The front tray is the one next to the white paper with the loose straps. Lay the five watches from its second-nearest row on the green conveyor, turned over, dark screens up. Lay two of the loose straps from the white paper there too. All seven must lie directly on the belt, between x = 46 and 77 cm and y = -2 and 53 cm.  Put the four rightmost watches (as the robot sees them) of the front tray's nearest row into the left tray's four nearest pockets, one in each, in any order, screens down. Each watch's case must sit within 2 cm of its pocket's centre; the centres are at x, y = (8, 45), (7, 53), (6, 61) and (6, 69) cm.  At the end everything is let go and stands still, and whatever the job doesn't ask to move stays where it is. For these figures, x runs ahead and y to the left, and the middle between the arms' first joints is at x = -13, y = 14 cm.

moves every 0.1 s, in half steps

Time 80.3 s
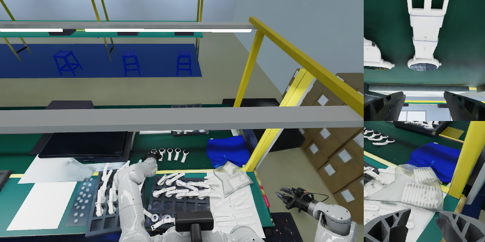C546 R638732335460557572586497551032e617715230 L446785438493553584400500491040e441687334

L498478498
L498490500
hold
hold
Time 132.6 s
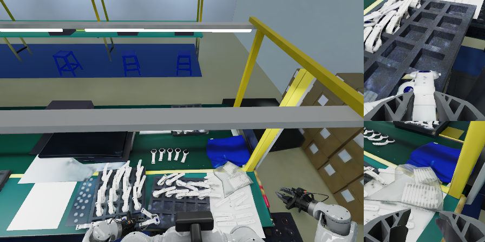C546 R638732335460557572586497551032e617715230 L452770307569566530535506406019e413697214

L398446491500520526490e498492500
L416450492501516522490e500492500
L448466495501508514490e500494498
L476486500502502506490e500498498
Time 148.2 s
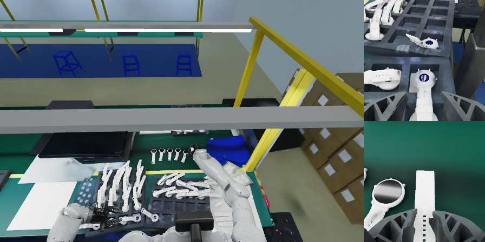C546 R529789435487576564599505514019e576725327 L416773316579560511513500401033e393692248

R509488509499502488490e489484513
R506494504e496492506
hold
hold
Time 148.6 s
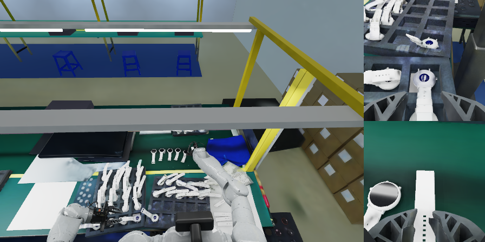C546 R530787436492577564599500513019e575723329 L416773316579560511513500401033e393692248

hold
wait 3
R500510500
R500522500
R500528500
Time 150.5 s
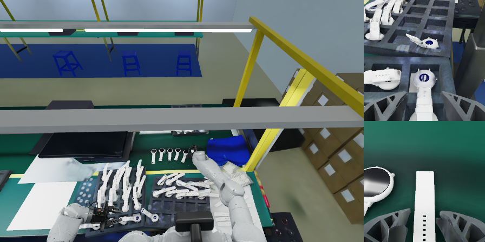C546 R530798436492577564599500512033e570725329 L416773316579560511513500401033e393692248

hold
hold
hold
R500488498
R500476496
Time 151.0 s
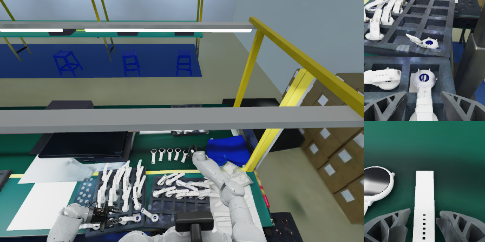C546 R530796436492577564599499513033e571725328 L416773316579560511513500401033e393692248

R500480496
R500482496
R500478494
R498470494
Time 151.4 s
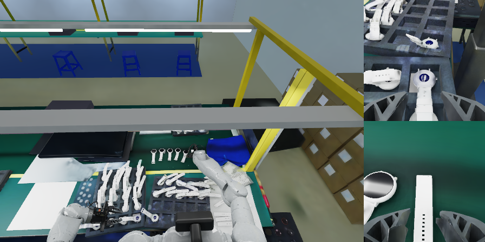C546 R531792435493577564599499512033e574725328 L416773316579560511513500401033e393692248

R498468494
R500482496
R500494498
hold
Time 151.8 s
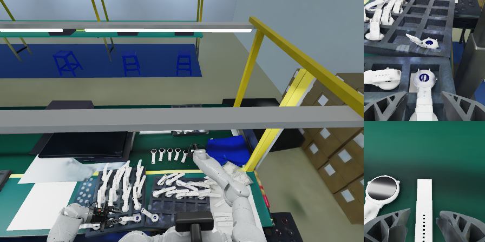C546 R530789434492576564599499513033e576725328 L416773316579560511513500401033e393692248

hold
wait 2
R506498502502500502500e506500498
R523496510506498504500e522500495
R547494515512498505500e543498489
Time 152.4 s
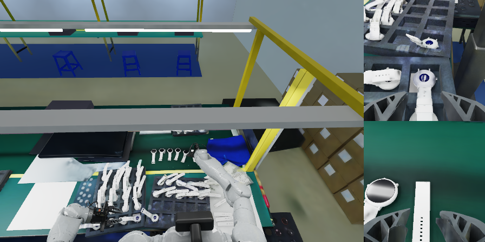C546 R531788435490575565599502514033e578725327 L416773316579560511513500401033e393692248

R573492517518496505500e565496480
R585488512522490505500e582494469
R600484503526484506500e597488458
R605480485526480504500e606482447
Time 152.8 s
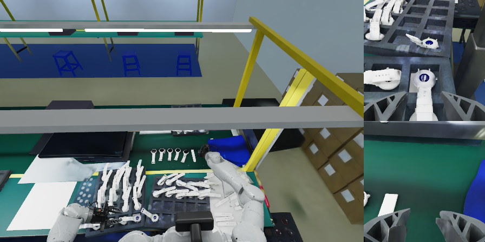C546 R549784438479561576597505523033e596722320 L416773316579560511513500401033e393692248

R609478461526474502500e611472435
R598476436524466500500e607464425
R594482408520462497500e602454417
R582484383516458495500e594446410
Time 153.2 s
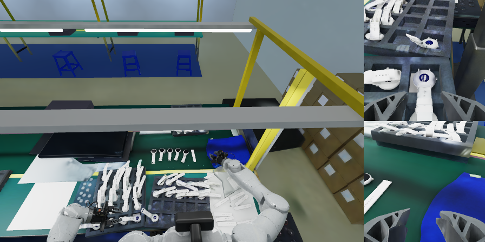C546 R567777424458547578588500548033e617715305 L416773316579560511513500401033e393692248

R573490361511456493500e582440407
R561490344506456494500e568434406
R551494337502458494500e554434409
R543496339498460494500e540436416
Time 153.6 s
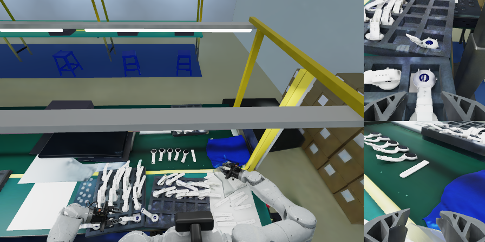C546 R576775397439544565571494570033e629704289 L416773316579560511513500401033e393692248

R534494350496464494500e529442428
R527496371496470494500e518450439
R517496401496478496500e511464457
R510500439496488498500e506478474
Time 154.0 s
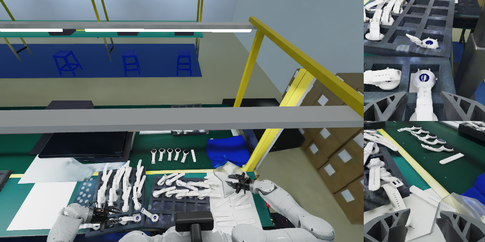C546 R582773370427548549553494585033e633693276 L416773316579560511513500401033e393692248

R504500474e503492490
R501502492
hold
hold
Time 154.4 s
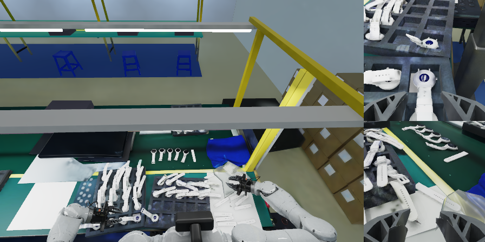C546 R582773368427548548552495585033e634692275 L416773316579560511513500401033e393692248

hold
R509508481502492496500e500498496
R539526428503474484500e503486482
R581550361498454470500e504468468
R619564304489438459500e502454464
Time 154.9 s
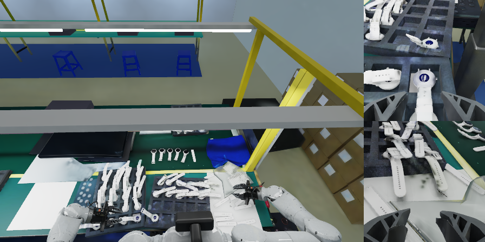C546 R592779348424559528526488596033e634688271 L416773316579560511513500401033e393692248

R639558281481432457500e500446470
R638538297475438460500e497448482
R599518362480460475500e497464492
R544504445491486489500e498484498
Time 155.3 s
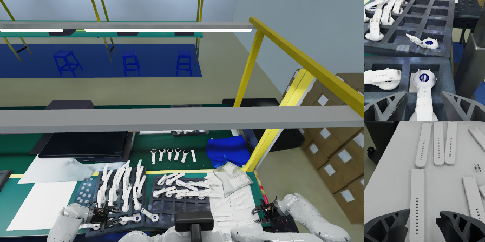C546 R614786314436576493488499599033e634680268 L416773316579560511513500401033e393692248

R511502487
hold
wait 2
R494508498
R486516497500498500500
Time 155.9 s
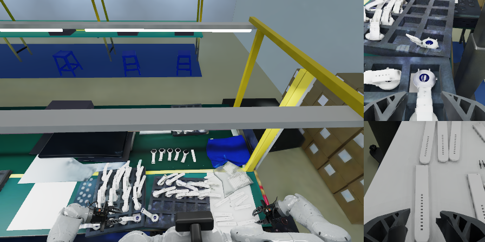C546 R614787314437577492487500599033e634680268 L416773316579560511513500401033e393692248

R480522495
R478522493498496502500
R478522493
R478522495
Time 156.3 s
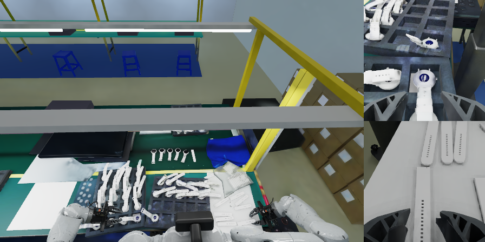C546 R611791313436577491485500599033e634682269 L416773316579560511513500401033e393692248

R478522493
R480522493500498500500
R480524493
R480522493
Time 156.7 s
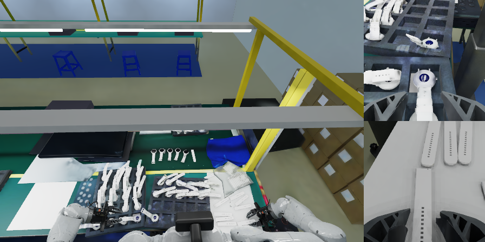C546 R607795312437577491485499599033e634684269 L416773316579560511513500401033e393692248

R486514493
R488510495
R490512497
R490512495
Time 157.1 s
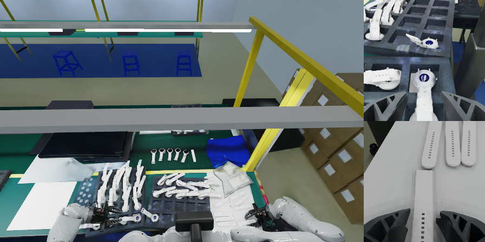C546 R605797312437577491485499599033e634685270 L416773316579560511513500401033e393692248

R492508495
R496504496498500500467
R496502498498500500467
R498502498500500500481
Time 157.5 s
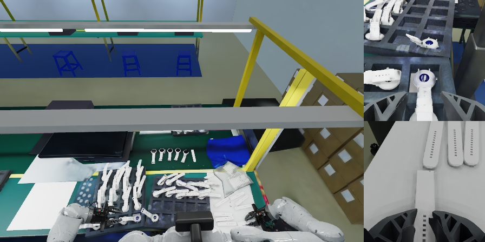C546 R605798312437577490484500599018e634685270 L416773316579560511513500401033e393692248

R498502500500500502482
R498502500500500502482
R498502500500500500482
R498490500
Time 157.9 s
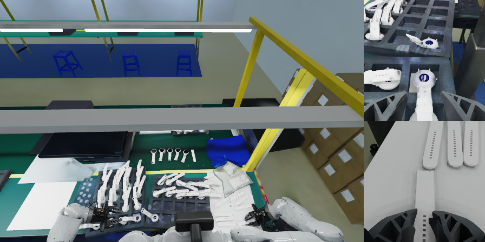C546 R605797312436577490484500599018e634685270 L416773316579560511513500401033e393692248

R498478500
R502470500
R502470504
R502470504
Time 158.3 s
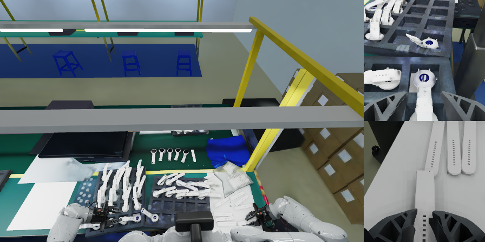C546 R604792311436577490484501599018e634682268 L416773316579560511513500401033e393692248

R502468504
R502480504
R502492504
hold
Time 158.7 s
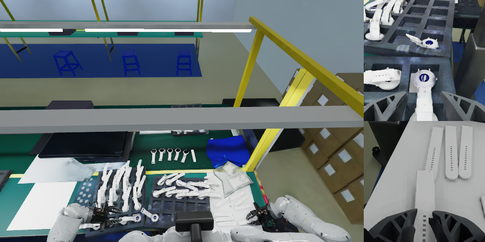C546 R605790311437577490484500599018e634679267 L416773316579560511513500401033e393692248

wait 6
R450486553514498507490e502512504
R343438658541492519490e503538516
R255374720564484526490e502556530
R330398643545486519490e501536522
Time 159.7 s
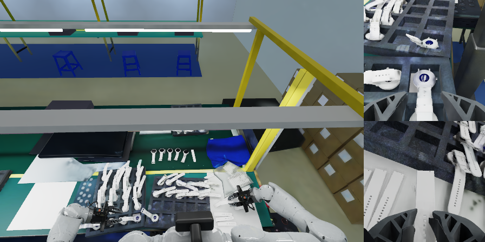C546 R575776339428570506481472594019e634686270 L416773316579560511513500401033e393692248

R393418577529490512490e499520518
R454464535514498505490e499508508
R471478514508496505490
hold
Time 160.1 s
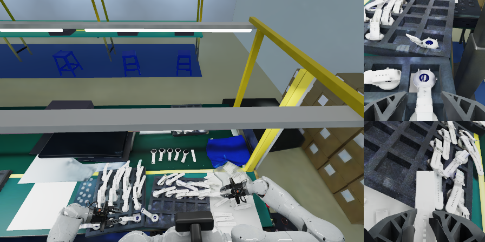C546 R566768346426566511480462590019e634688272 L416773316579560511513500401033e393692248

hold
hold
R495500514502504502490e500504504
R487494549503516508490e499516514
R475486597505532516490e496534528
